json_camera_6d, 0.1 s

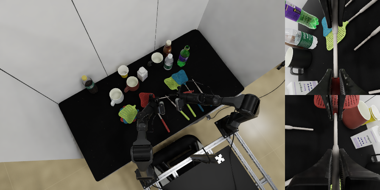R 180 10 1270, -79 -8 61, -20 -91 -37, 8. L 96 27 1277, 45 -49 75, 19 87 46, 9. Camera 1362, -1 -29 -96
{"right": {"position": [0.180, 0.010, 1.270], "rotation": [-0.583, 0.416, -0.698, -0.202, -0.906, -0.372], "gripper": 0.008}, "left": {"position": [0.096, 0.027, 1.277], "rotation": [0.874, 0.062, -0.482, 0.192, 0.867, 0.459], "gripper": 0.009}}

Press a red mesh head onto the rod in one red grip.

{"right": {"position": [0.179, 0.012, 1.271], "rotation": [-0.589, 0.414, -0.694, -0.205, -0.907, -0.368], "gripper": 0.000}, "left": {"position": [0.103, 0.025, 1.278], "rotation": [0.933, -0.034, -0.359, 0.207, 0.866, 0.455], "gripper": 0.000}}
